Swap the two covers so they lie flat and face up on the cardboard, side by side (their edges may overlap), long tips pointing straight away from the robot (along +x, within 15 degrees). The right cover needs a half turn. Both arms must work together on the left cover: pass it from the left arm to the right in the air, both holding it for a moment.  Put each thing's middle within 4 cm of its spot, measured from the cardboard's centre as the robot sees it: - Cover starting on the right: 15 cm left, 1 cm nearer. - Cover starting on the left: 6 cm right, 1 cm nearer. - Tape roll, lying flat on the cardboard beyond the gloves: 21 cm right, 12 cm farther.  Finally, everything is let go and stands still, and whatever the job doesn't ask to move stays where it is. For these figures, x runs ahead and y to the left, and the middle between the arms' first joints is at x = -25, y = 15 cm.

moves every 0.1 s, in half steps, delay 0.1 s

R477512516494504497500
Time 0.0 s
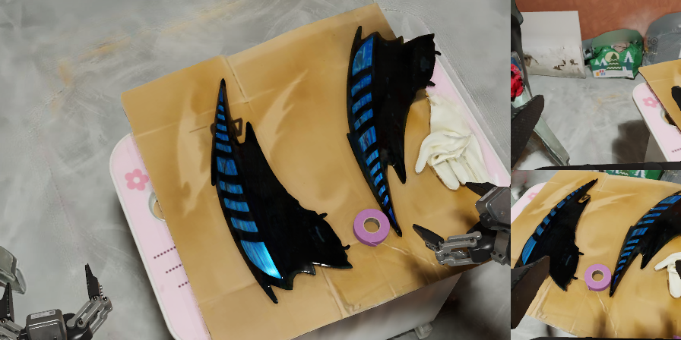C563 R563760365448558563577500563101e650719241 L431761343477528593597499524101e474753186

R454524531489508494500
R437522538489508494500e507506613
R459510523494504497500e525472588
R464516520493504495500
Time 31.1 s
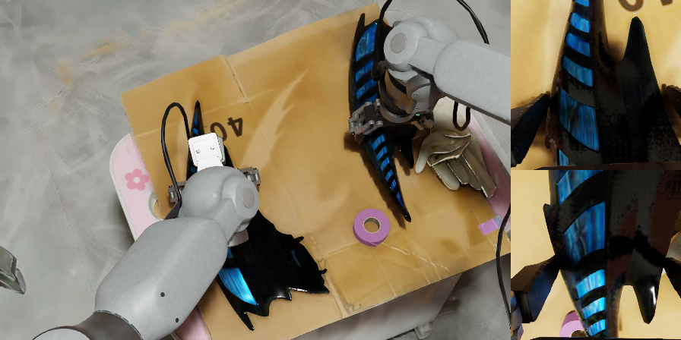C563 R554797408501600506600498509086e603675340 L483812398493588547598497521093e450710287

L494500499500500502489
L494500499500500502494
L496500499500500500494
L496500499500500500494
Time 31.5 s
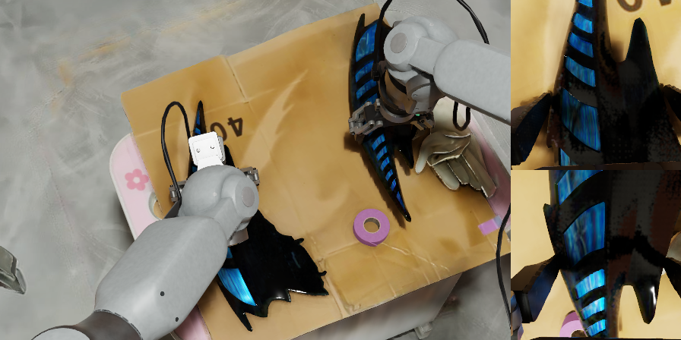C563 R554797408501600506600498509086e603675340 L483812398493588547598497520091e450710287

L496500499500500500504
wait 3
L498498500500500500490
L498494502
L500482502
L504470503
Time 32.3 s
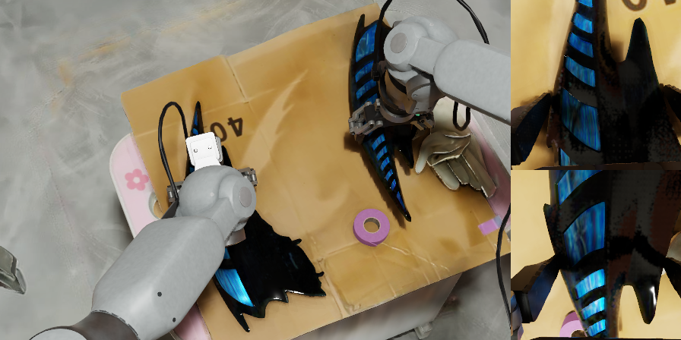C563 R554797408501600506600498509086e603675340 L481812397492588546598498521091e449710286

L511452506
L513442506
L513436506
L513436506
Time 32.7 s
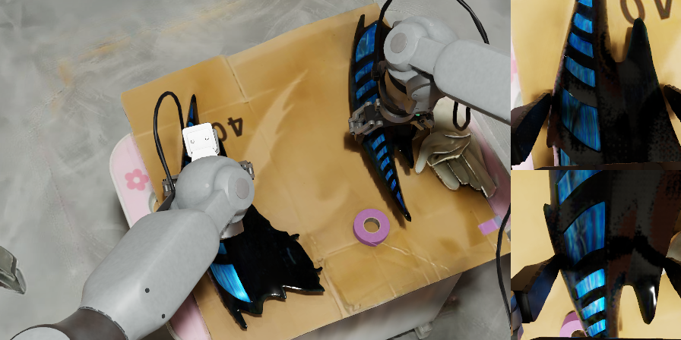C563 R554797408501600506600498509086e603675340 L480804397492588546598498521091e446707286

L515458507
L513480506
L510494502
L508496501
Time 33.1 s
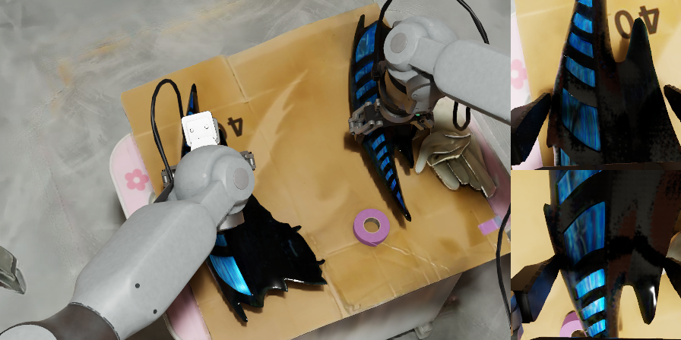C563 R554797408501600506600498509086e603675340 L481798397492588546598498521091e443704286

L506496501
L504496503
L504498503
hold
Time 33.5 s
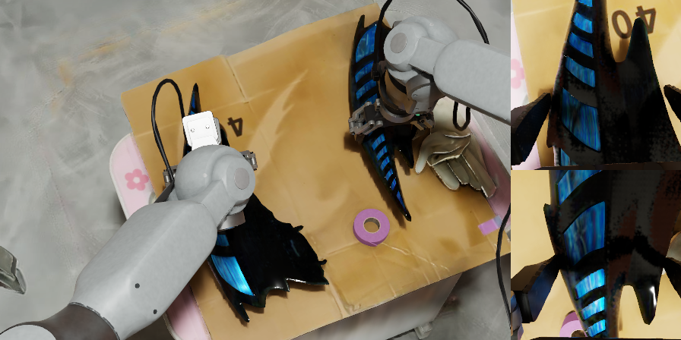C563 R554797408501600506600498509086e601673340 L482797397493588547598497520091e443704286

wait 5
R501492492498484500490 L490472496
R503484482496470499490 L481444493
R518480491499476494490 L480448497
R529480495499476492490 L483450493
R513484482496468497490 L480444484
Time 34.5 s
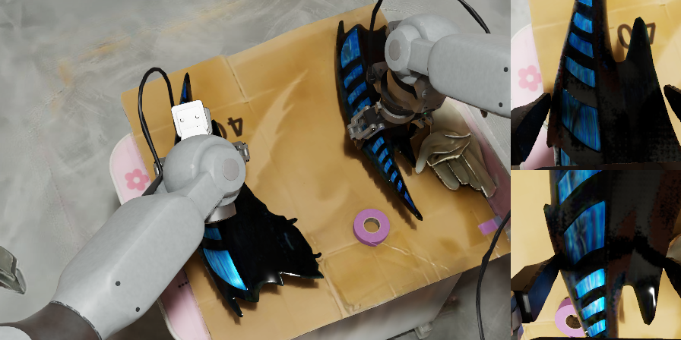C563 R553795405499600504597500524086e591659341 L479789396493588547598497521091e438700285

R510484490499476494490e466464496 L481452495e474460497
R512484490499480496490 L477456492e470458495
R503484480496468499490 L463454481
R500486490498478500490 L466466486
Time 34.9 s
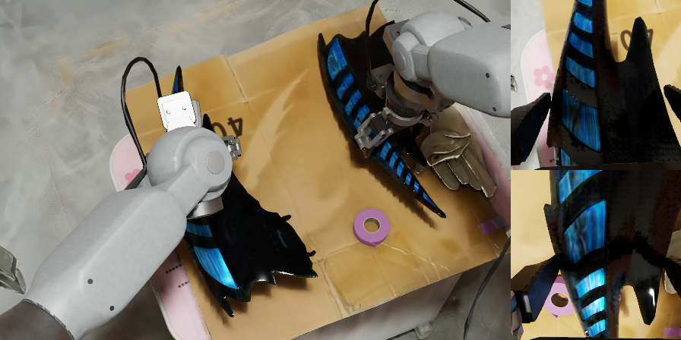C563 R555792402500600502590499543086e583652341 L475779394494588546598496521091e432694283

R500490490498480498490e472480495 L466470484
R495490485498470498490e462476495 L460468475e459462477
R495490491498478498490 L458472485e468460484
R497492491498478500490 L458474483
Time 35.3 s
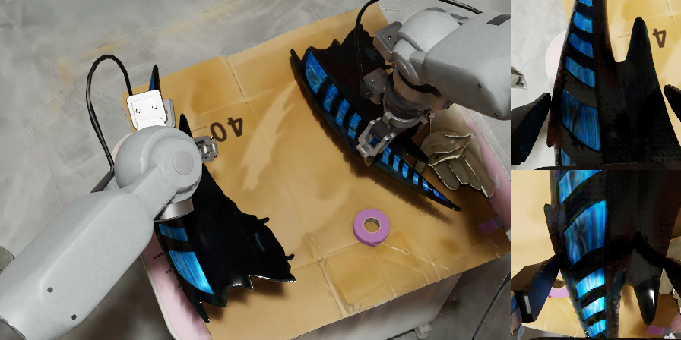C563 R554789399500600500581500558086e579648340 L467773391493588547598496521091e425688279

R492492490500470500490e465484494 L455476470
R487492494500478500490e458484495 L455480478
R491494492501476496490 L459478479e474464477
R489496492500470498490 L456472472e467456470
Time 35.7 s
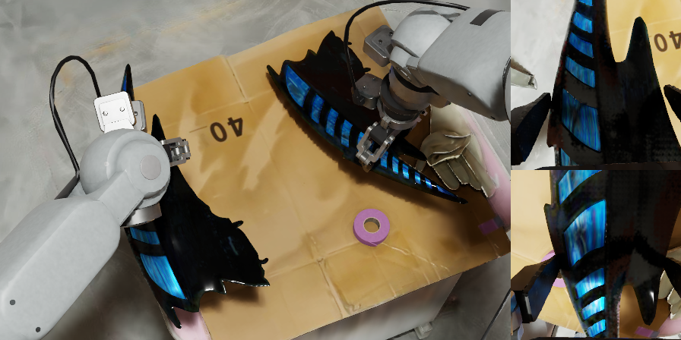C563 R552788397500600500570500572086e574645339 L459768387493588547598496521091e418683274

R485496491500478500490 L451476479
R483498495500478500490 L455478478
R481498493500470500490 L455476470
R483498495500478500490 L455480478e478462474
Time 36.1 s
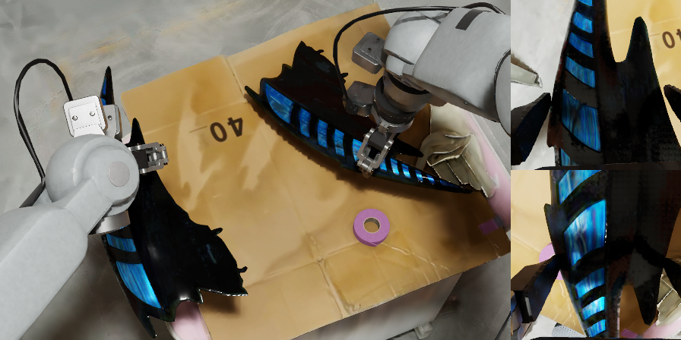C563 R549788396500600500555500584086e571644339 L450762382493588547598497520091e413677268

R485498493500478498490 L459478479e482458477
R483498493500470498490 L450472471
R481498493500476500490e500500500 L451478477
R485498495500478500490e506500501 L457480478
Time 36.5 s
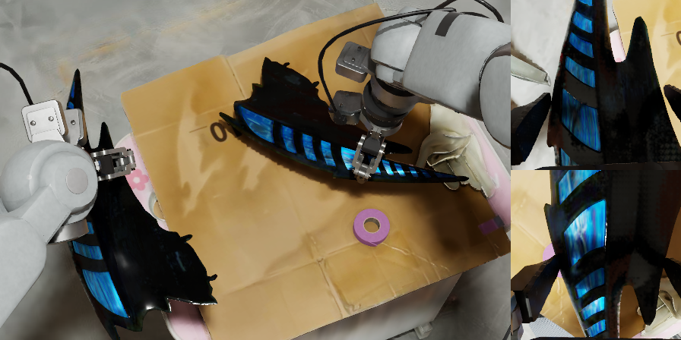C563 R546787394501600500538500592086e568644338 L441757378493588547598497521091e408670261

R477496492500472502490 L454476472e482462466
R479498492500478500490 L453478480e488456474
R481498493500476500490 L453476478
R479498492500468500490e504502501 L448474471
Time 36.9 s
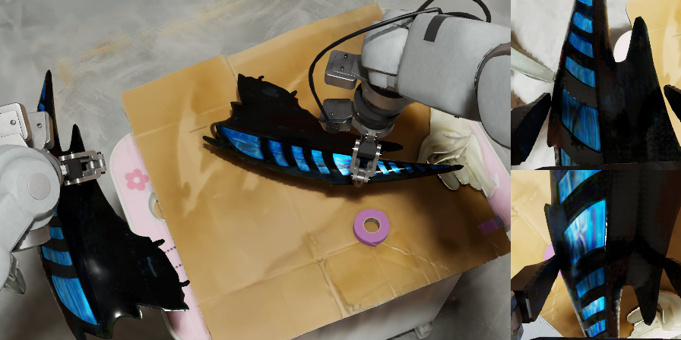C563 R542787393500600500522500598086e568644338 L433752374494588547598496520091e405664255

R485498493500478500490e514504502 L453480478
R475498490500480502490 L457480478e493464472
R478500488500470500490 L452476471e492458466
R479498490498476500490 L449478477
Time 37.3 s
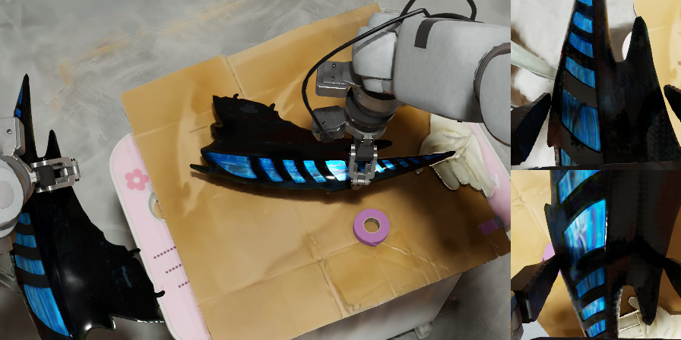C563 R539787392500600500503500600086e568644338 L425748370494588547598496520091e402660250

R483498495500476500490e510506504 L476492488
R480498499502468500490e511506504 L497502493e507472505
R467498490498464502490 L499504496e511464508
R469498491498462500490 L494502497
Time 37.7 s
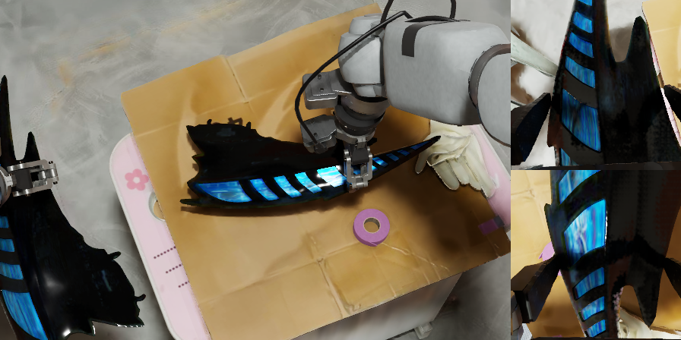C563 R535786390500600500481500598086e568644338 L420745368494588547598496520091e402655246

R468498496502464500490e496508501 L496504497
R472498497502464500490e505510505 L498504498
R467500494498464502490 Le513466508
R468500498500464502490 Le514460511
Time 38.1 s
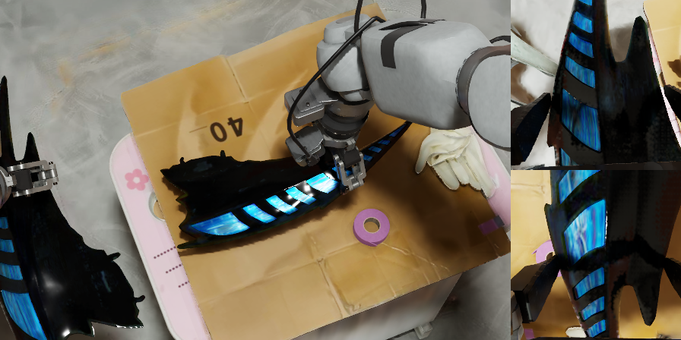C563 R530786389501600500455500589086e566645338 L420746368494588547598496520091e403652247

R467500502502462500490 L494498499
R469500501500462500490e499518506
R469500501500464500490e505522507
R465500500500466502490 Le516464511
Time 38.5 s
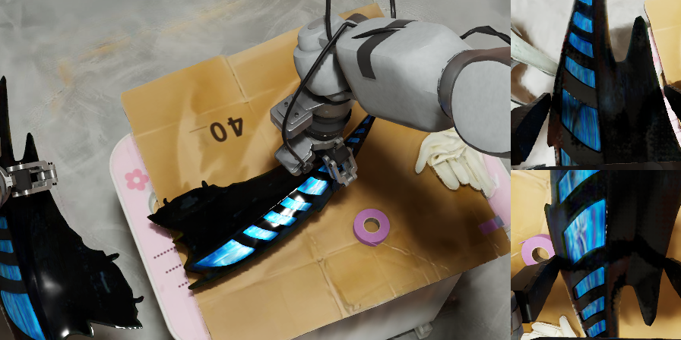C563 R524786388501600500431500573086e563648339 L420746367493588547598497520091e404649248

R467500500500464500490 Le518458513
R467500500500462500490e493518503 L492498499
R469500503500462500490e501522506
R465500500500466502490
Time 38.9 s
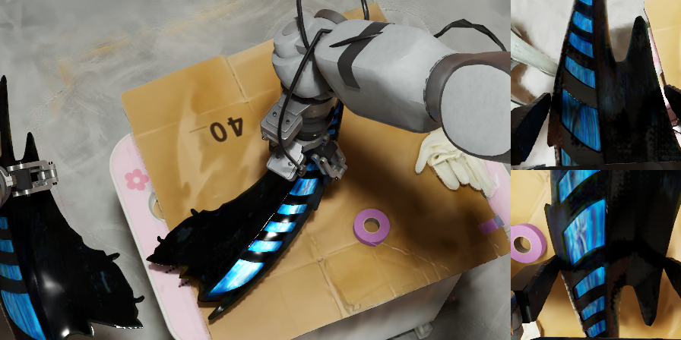C563 R519786388501600500414501551086e562650339 L420745368493588547598497520091e406644249

R467500502500464502490 Le516468511
R465500500502462500490 Le520464514
R467500504504464501490e499520504 L496498499
R467500504504464501490e509526508
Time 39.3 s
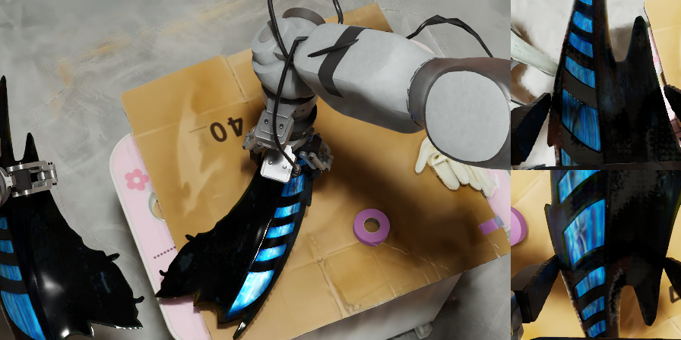C563 R513786389501600501403500526086e559653339 L420745367493588547598497520091e408641250

R462500506503466505490
R462498508505466505490 Le516474511
R463498512508464503490 Le520470512
R463498514508464503490e505522505 L496496499
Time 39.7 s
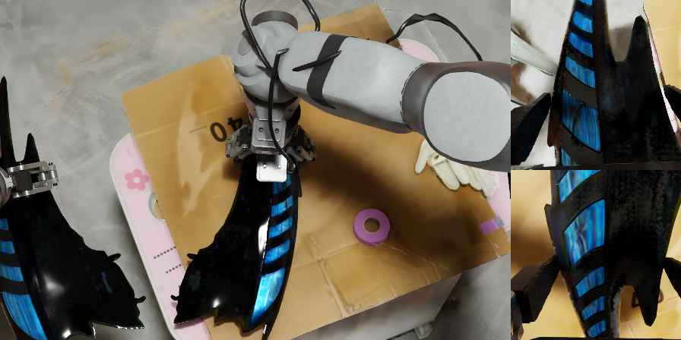C563 R506786390497600505400497500086e559656340 L420746367493588547598497520091e409639251

R465498516510466504490e515526509
R459500513509468508490
R459498513509466506490 Le516478511
R461500512510464504490 Le518476511
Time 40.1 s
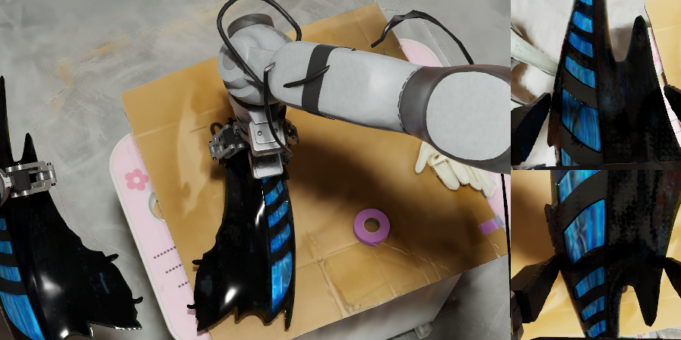C563 R499785394492599511404496473086e560659340 L420746367493588547598497520091e410637252

R465502516510466504490e504518503
R471504517510470504490e507524505
R471516513505480505490
R478524512504486503490 Le514482511
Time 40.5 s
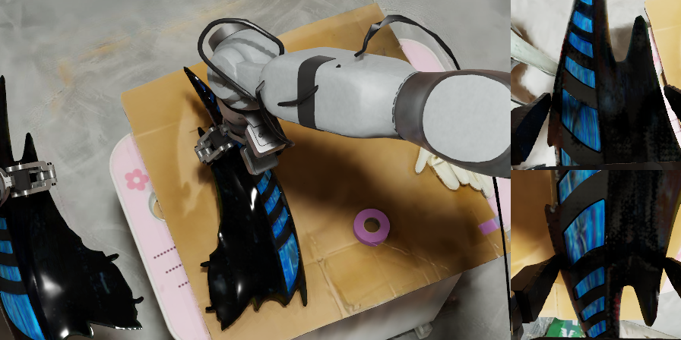C563 R492786398487598516413496451086e559662340 L420745367493588547598497520091e412635253

R483536513502494500490 Le518480511
R489544514
R493544515
R496538511
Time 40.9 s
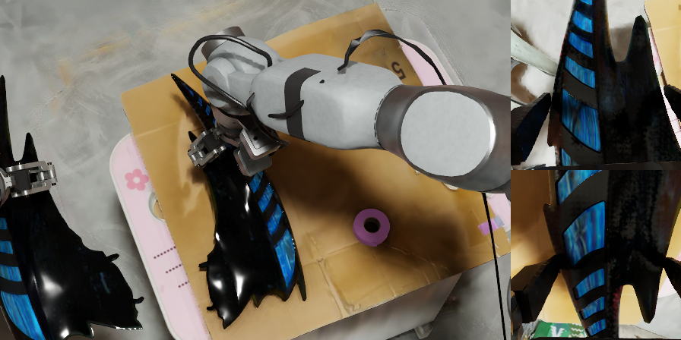C563 R489793400485598516415496447086e555669340 L420745367493588547598497520091e413633254

R497530508e496534499
R499518504e502522500 Le514484511
R498514502 Le514484511
R499514506
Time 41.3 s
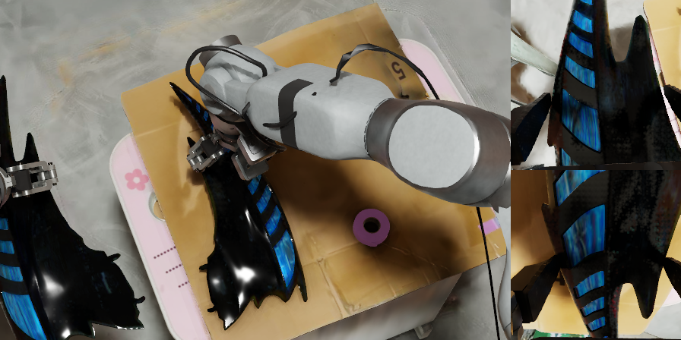C563 R488798401485598516415496447086e554675340 L420745367493588547598497520091e414631254

R499516506
R495516503
R497516504
R497516504
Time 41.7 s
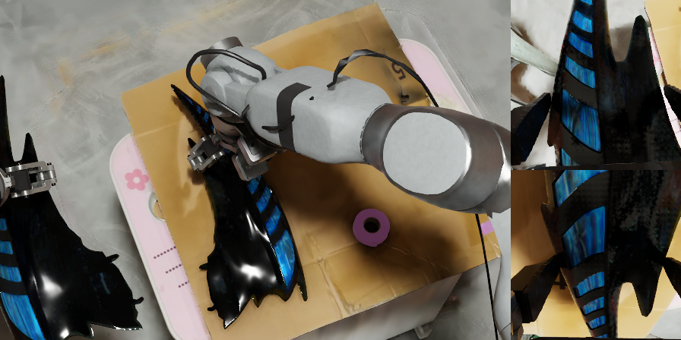C563 R488801402485598516415496448086e553677339 L420746367493588547598497520091e415631255

R498510502 Le511490508
R498504502 Le511490508
hold
hold
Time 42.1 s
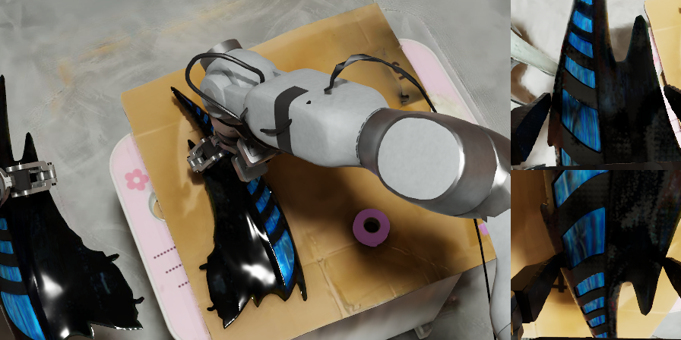C563 R488802402485598516415496448086e552679339 L420745367493588547598497520091e416630255

hold
hold
hold
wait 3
R500500500500500500516
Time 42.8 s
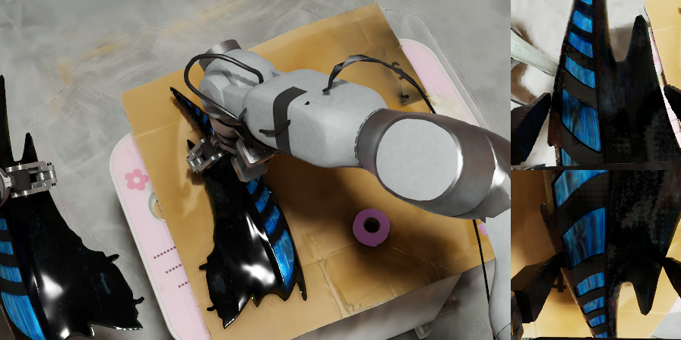C563 R488802402485598516415496447086e551679339 L420745367493588547598497520091e416629255

R500500500500500500516
R500500500500500500512
hold
hold
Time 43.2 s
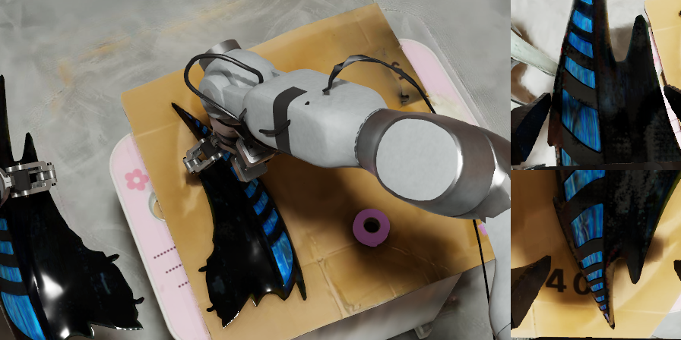C563 R488802402485598516415496447100e552678339 L420745367493588547598497520091e416629255

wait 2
R506456491
R511412482
R530416479505502505500
R548452470509502506500
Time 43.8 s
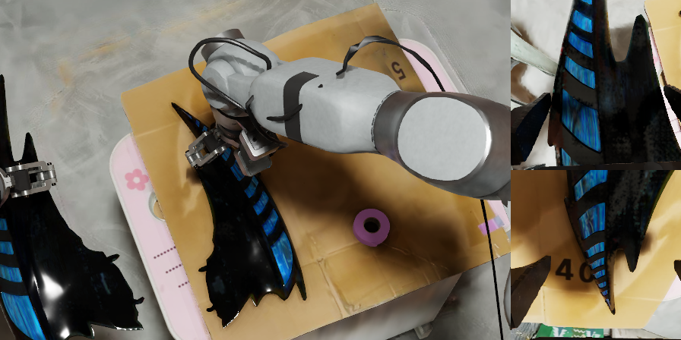C563 R490792402485597518414496448100e557670340 L420745367493588547598497520091e416629255

R550484460
R547494462504502501500
R558498472510506504500
R575506464508506503500e585480501
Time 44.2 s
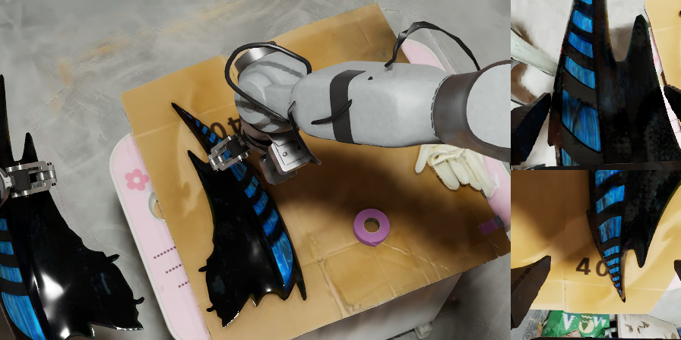C563 R500787397483595525413497451100e571659342 L420745367493588547598497520091e416629255

R550506470e557492500
R542502469504502503500
R552498472510504504500
R573504466508506503500
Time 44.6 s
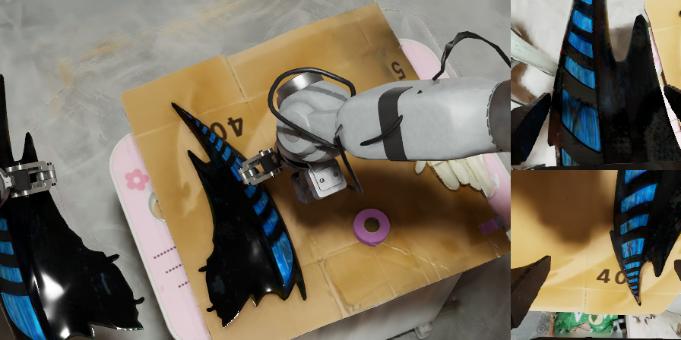C563 R511787393482593531412498453100e583656342 L420745367493588547598497520091e416629255

R548504472
R545502473506502501500
R555498475510504504500
R573506464508506503500e578506483
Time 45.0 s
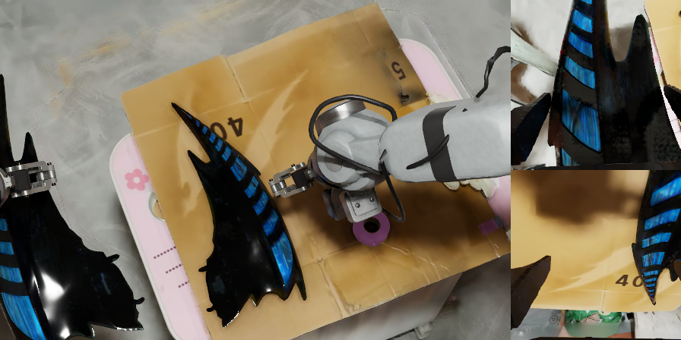C563 R522787389481591537410499456100e594655340 L420745367493588547598497520091e416629255

R547504474504504501500e555508487
R542506471504504503500
R552502472509504506500
R569510465506506503500
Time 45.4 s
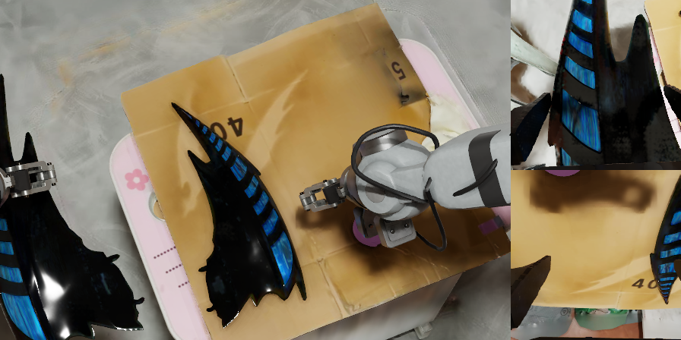C563 R533788385480588543409500459100e606655337 L420745367493588547598497520091e416629255

R544508471502504500500
R528512479
R526516480
R530520479500502502500
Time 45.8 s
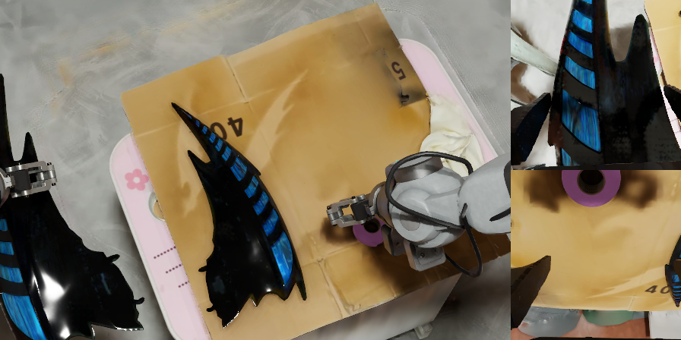C563 R542790381481587546408501460100e613656334 L420745367493588547598497520091e416629255

R523516482
R519514485
R512512488
R512510488
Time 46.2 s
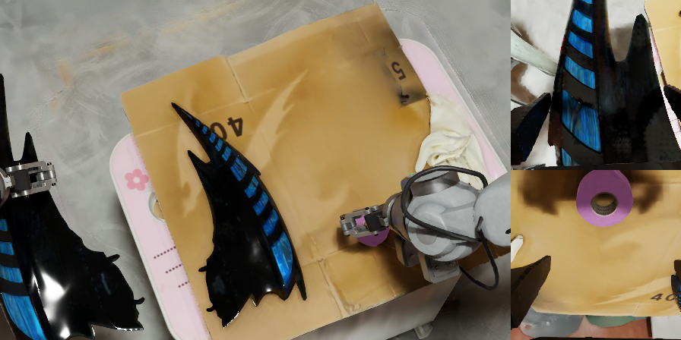C563 R546793378480586546408500461100e617657333 L420745367493588547598497520091e416629255

R512510488
R512510490
R512508490
R510506492
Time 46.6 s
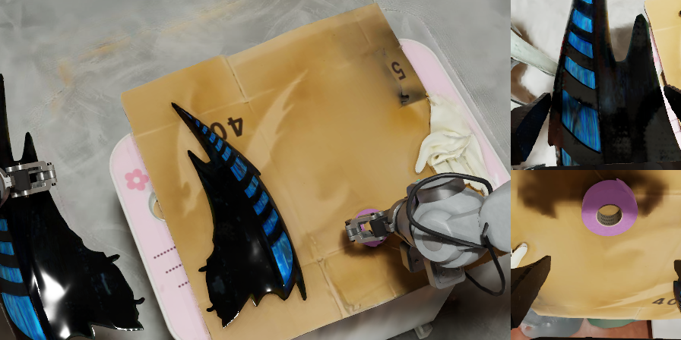C563 R548795377480586546408500461100e618658333 L420745367493588547598497520091e416629255

R505504495
hold
hold
hold
R498522500500500500482
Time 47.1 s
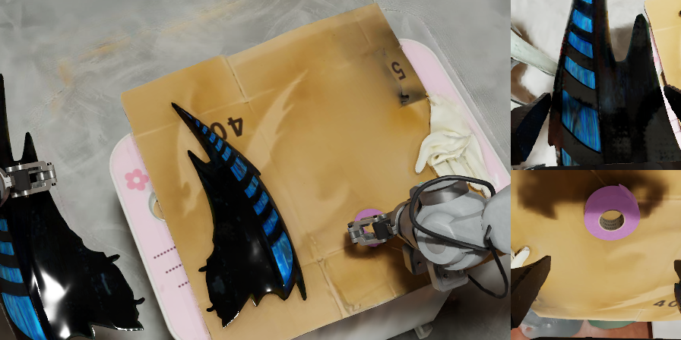C563 R549795376480587546408500461100e618659333 L420745367493588547598497520091e416629255

R494542501500500500482
R493544505500500500487
R495534507
R497518506
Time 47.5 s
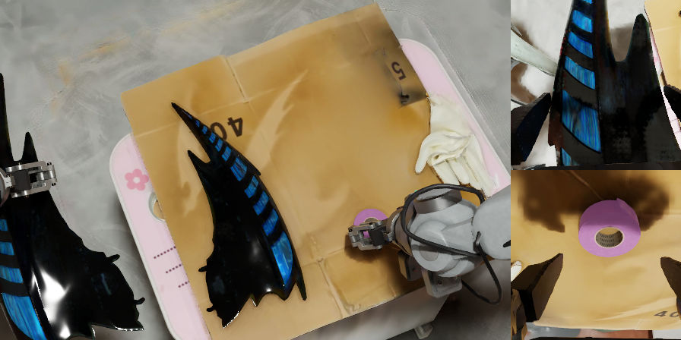C563 R548802376480587546408499461083e615663335 L420745367493588547598497520091e416629255

R497516504
R495516503
R498518502
R498514502
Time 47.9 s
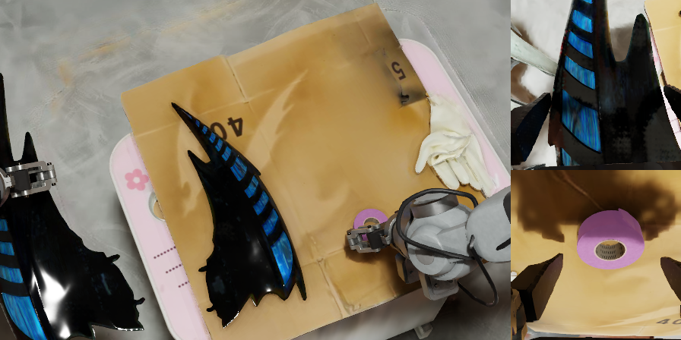C563 R548806376480587546408500461083e613665336 L420745367493588547598497520091e416629255

R497512504
R497514504
R497514504
R498508502
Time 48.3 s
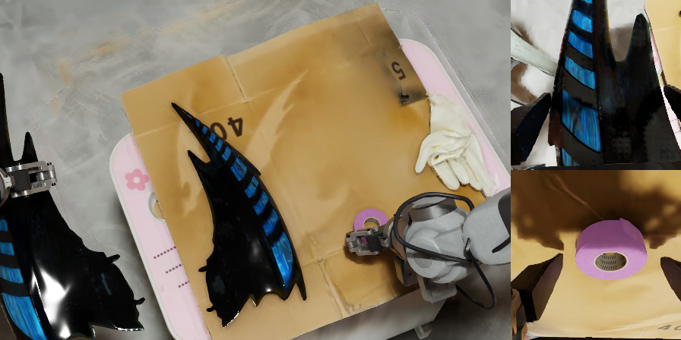C563 R548809377480587546408500461083e611667337 L420745367493588547598497520091e416629255

R498502502
R495498503
R495498503
R498498502
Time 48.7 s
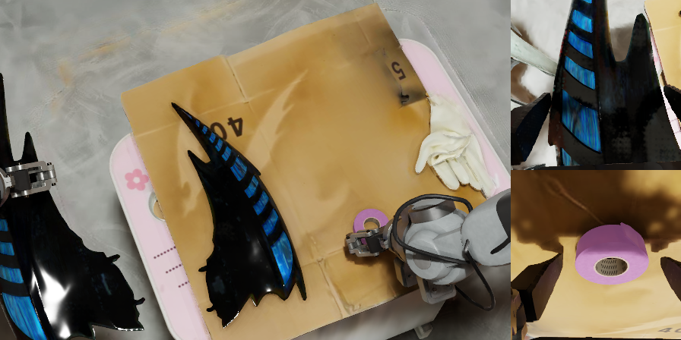C563 R548810377480587546408500461083e611668337 L420745367493588547598497520091e416629255

hold
hold
R500500500500500500460
R500500500500500500460
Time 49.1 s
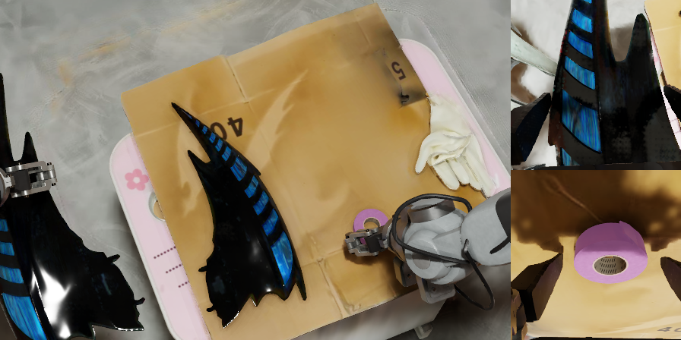C563 R548810377480586546408500461077e611668337 L420745367493588547598497520091e416629255

R500500500500500500460
R500500500500500500460
R500500500500500500460
R500500500500500500460
